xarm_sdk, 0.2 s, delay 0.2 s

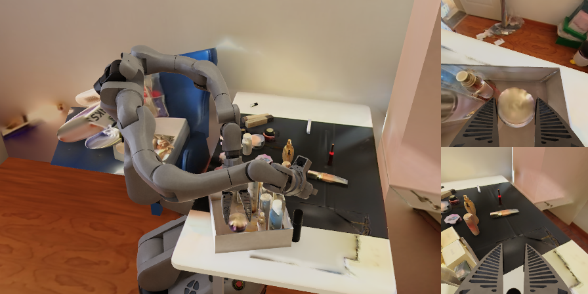R 625 -359 209, 54 54 -64, 70 -71 0, 41. L 361 -355 88, 2 -47 -88, -100 -2 -1, 78. Camera 123 -1543 1248, 12 82 -56, 99 -14 0
right.set_servo_cartesian([625.3, -359.3, 208.7, -179.9, -49.8, 44.7])
right.set_gripper_position(292)
left.set_servo_cartesian([361.2, -355.4, 88.1, -179.3, -28.1, -89.4])
left.set_gripper_position(556)

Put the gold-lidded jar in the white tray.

right.set_servo_cartesian([625.2, -359.0, 208.6, -179.9, -49.9, 44.7])
right.set_gripper_position(297)
left.set_servo_cartesian([356.2, -364.6, 48.9, -180.2, -28.2, -89.1])
left.set_gripper_position(507)
